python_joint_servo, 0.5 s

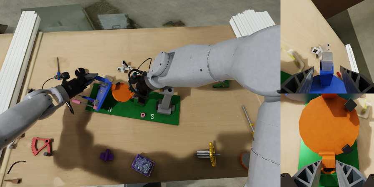R joints -147 84 113 -94 110 4 23, 435 24 98, 10 47 -88, 97 -23 -1, 18. L joints 22 -24 13 -84 -136 13 -25, 530 194 103, 65 -69 -31, -9 -48 87, 39. Camera 101 15 757, 46 -2 -89, -5 -100 0
right.servo_j([-2.560, 1.469, 1.973, -1.637, 1.927, 0.063, 0.404])
right.gripper.move(0.018)
left.servo_j([0.379, -0.427, 0.225, -1.459, -2.379, 0.231, -0.432])
left.gripper.move(0.039)

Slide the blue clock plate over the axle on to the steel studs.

right.gripper.move(0.000)
left.servo_j([0.372, -0.351, 0.229, -1.508, -2.359, 0.242, -0.445])
left.gripper.move(0.041)
